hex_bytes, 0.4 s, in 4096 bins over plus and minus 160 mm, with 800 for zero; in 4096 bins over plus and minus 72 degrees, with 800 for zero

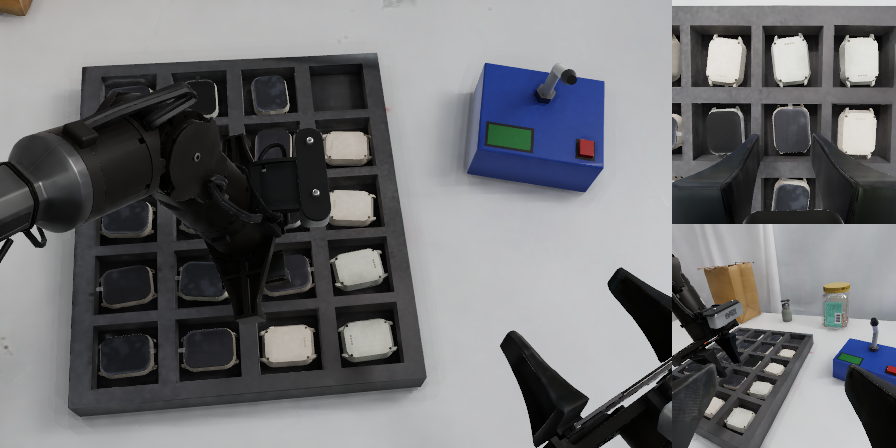R 197 526 169, -54 13 83, 84 15 52, 100. L -26 649 266, 32 95 5, 11 1 -99, 41. Camera 724, 4 91 41, 100 -5 0

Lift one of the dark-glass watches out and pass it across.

8008008008008008000007FE80A803800800800972
